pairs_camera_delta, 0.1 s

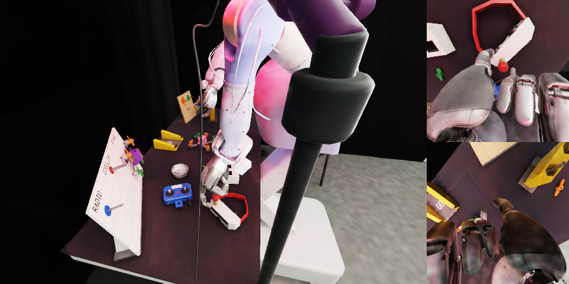R -65 -180 1122, -55 48 69, 18 -73 65, 30, tips -52 -69 199, -48 -107 199, -28 -75 101, -8 -76 93, 11 -84 84. L 19 200 651, 30 90 33, -76 43 -48, 61, tips -55 60 198, -54 133 197, -28 79 96, -7 80 91, 13 87 82. Camera 597, 0 -83 -55

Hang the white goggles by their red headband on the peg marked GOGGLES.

R: position x=+0 y=+1 z=-1 rotation rx=+0.0 ry=+0.2 rz=-0.3 grip=+2 thumb thumb_x=+0 thumb_y=+0 thumb_z=+0 index index_x=+0 index_y=+0 index_z=+0 | L: position x=+4 y=+4 z=-2 rotation rx=-0.8 ry=-0.4 rz=+0.2 grip=+3 thumb thumb_x=+0 thumb_y=+0 thumb_z=+0 index index_x=+0 index_y=+0 index_z=+0
